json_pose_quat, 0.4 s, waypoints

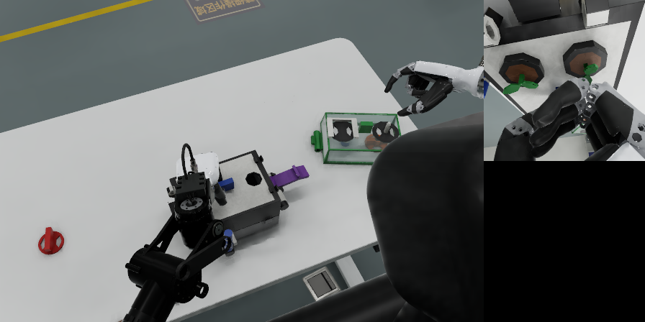R 437 -354 243, 16 95 -28, 99 -16 0, 54, tips -69 105 189, -74 179 204, -73 119 151, -92 124 140, -112 129 130. L 459 10 124, -3 -57 -82, 98 -18 9, 12, tips 49 119 184, 52 169 194, 53 126 143, 74 131 135, 94 134 126. Camera -26 173 968, 51 -22 -83, -39 -92 0
{"right": {"position": [0.437, -0.354, 0.243], "rotation": [0.389, -0.611, -0.516, -0.457], "gripper": 0.054, "thumb": [-0.069, 0.105, 0.189], "index": [-0.074, 0.179, 0.204], "middle": [-0.073, 0.119, 0.151], "ring": [-0.092, 0.124, 0.140], "little": [-0.112, 0.129, 0.130]}, "left": {"position": [0.459, 0.010, 0.124], "rotation": [0.221, 0.740, 0.603, -0.200], "gripper": 0.012, "thumb": [0.049, 0.119, 0.184], "index": [0.052, 0.169, 0.194], "middle": [0.053, 0.126, 0.143], "ring": [0.074, 0.131, 0.135], "little": [0.094, 0.134, 0.126]}}

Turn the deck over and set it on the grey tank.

{"right": {"gripper": 0.056, "thumb": [-0.068, 0.106, 0.189]}, "left": {"position": [0.459, 0.008, 0.122], "rotation": [0.218, 0.742, 0.601, -0.200], "gripper": 0.000}}
